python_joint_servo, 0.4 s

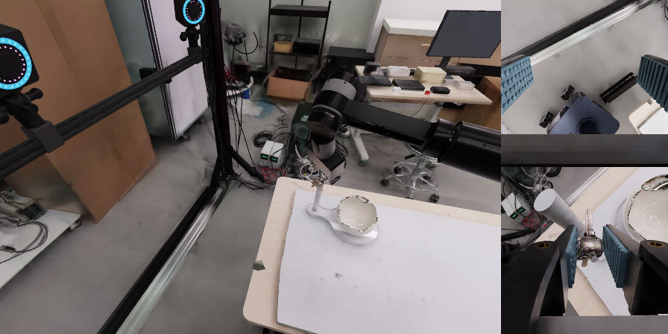R joints 3 74 -71 57 90 115, 646 -240 248, 49 -31 -81, -79 -54 -28, 23. L joints -55 -3 -109 77 -125 119, 350 496 466, 30 -1 -95, 62 -76 20, 84. Torso joints 81. Base. Camera 105 1 753, 75 -1 -66, -2 -100 0
right.servo_j([0.046, 1.300, -1.236, 0.988, 1.564, 2.009])
right.gripper.move(0.023)
left.servo_j([-0.951, -0.045, -1.894, 1.348, -2.188, 2.075])
left.gripper.move(0.084)
torso.move(0.081)
base.move(0.000, 0.000, 0.000)

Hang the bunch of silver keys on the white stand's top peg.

right.servo_j([-0.001, 1.055, -1.559, 0.874, 1.431, 2.379])
right.gripper.move(0.016)
base.move(0.000, 0.000, -0.001)
